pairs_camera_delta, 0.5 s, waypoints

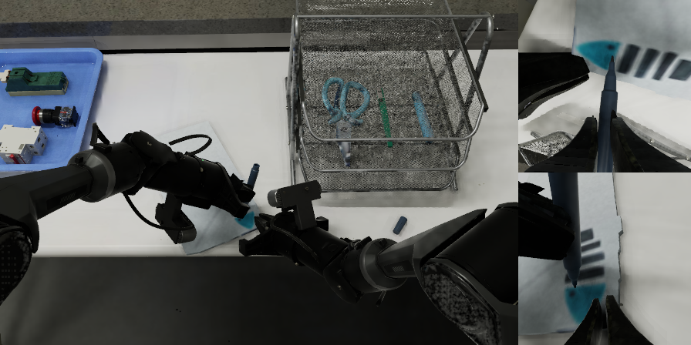R 4 79 779, -53 -24 81, 85 -18 50, 0. L -27 32 754, 62 22 76, -59 -51 63, 11. Camera 703, -2 -57 -82

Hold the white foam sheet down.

R: position x=+2 y=+7 z=+3 rotation rx=-0.6 ry=+0.5 rz=-0.3 | L: position x=+3 y=-6 z=-2 rotation rx=+1.5 ry=+0.3 rz=+0.4 grip=-11
